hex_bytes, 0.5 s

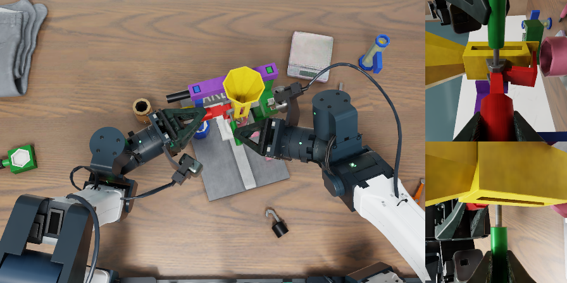R 53 719 263, -86 40 30, 47 87 17, 11. L -24 721 302, 86 -1 51, -1 100 4, 21. Camera 925, 0 95 33, 100 0 0

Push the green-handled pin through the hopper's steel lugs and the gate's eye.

8627F081C7FB7DE816FFF8008008008017F8805FFF
